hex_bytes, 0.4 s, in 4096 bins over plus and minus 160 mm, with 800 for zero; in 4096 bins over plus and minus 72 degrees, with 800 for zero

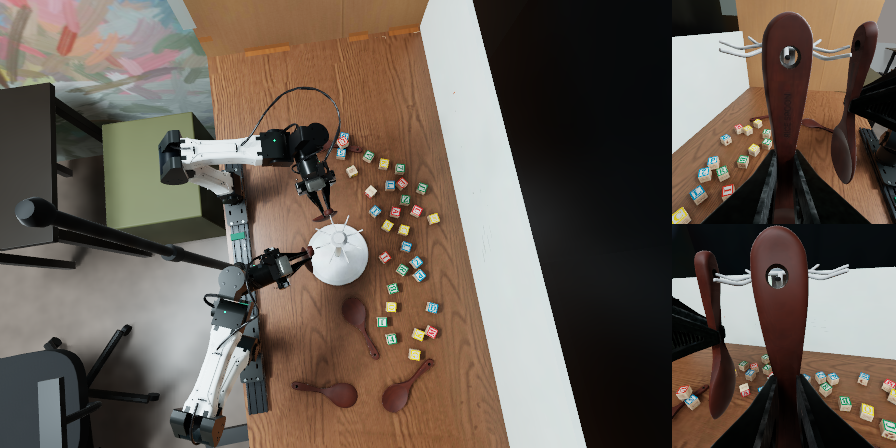R -75 909 88, 92 5 39, 39 1 -92, 14. L -26 912 202, 35 12 -93, -93 -3 -36, 13. Camera 1261, 0 98 18, 100 0 0

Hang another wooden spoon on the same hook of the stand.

7EB80A8447F17F27F8FFF7EF7F98467D67FC7F3FFF
